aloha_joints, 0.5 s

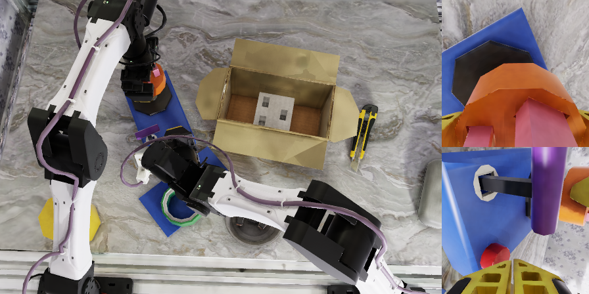R joints 62 123 80 0 36 -62, 338 127 87, 80 27 -54, 52 16 84, 0. L joints -14 137 134 -83 0 -101, 467 200 111, 7 -1 -100, 100 -1 7, 78. Camera -3 -5 935, 35 3 -94, 4 -100 -2
[-0.245, 2.390, 2.345, -1.451, -0.005, -1.767, 0.84, 1.082, 2.139, 1.400, 0.007, 0.621, -1.087, 0.00]

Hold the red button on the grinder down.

[-0.249, 2.397, 2.348, -1.522, 0.007, -1.770, 0.40, 1.073, 2.155, 1.413, 0.012, 0.643, -1.081, 0.00]
